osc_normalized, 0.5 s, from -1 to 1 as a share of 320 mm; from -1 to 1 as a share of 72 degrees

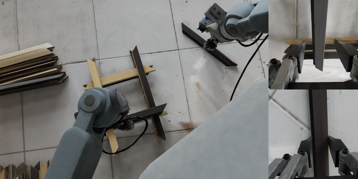R 317 -439 15, 17 4 -98, 23 -97 0, 26. L 257 -41 121, -9 -24 -97, 94 -34 0, 47. Camera 113 50 1188, 19 -14 -97, -60 -80 0

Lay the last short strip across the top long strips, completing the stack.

[-0.006, 0.002, 0.176, 0.000, 0.000, 0.000, 0.99, 0.000, 0.000, 0.000, 0.000, 0.000, 0.000, 0.04]
